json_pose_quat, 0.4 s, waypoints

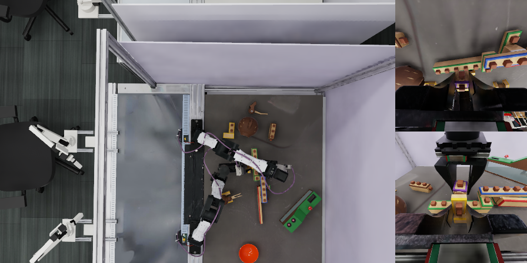R 325 135 66, 100 9 1, 9 -100 -2, 31. L 375 133 87, 14 0 -99, -5 -100 -1, 31. Camera 56 289 2009, -3 2 -100, 100 1 -3
{"right": {"position": [0.325, 0.135, 0.066], "rotation": [0.041, -0.705, -0.024, -0.708], "gripper": 0.031}, "left": {"position": [0.375, 0.133, 0.087], "rotation": [0.002, -0.997, 0.025, -0.069], "gripper": 0.031}}

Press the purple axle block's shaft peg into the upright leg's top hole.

{"right": {"position": [0.328, 0.134, 0.061], "rotation": [0.035, -0.708, -0.037, -0.704], "gripper": 0.000}, "left": {"position": [0.356, 0.134, 0.085], "rotation": [-0.013, -1.000, -0.026, 0.005], "gripper": 0.000}}
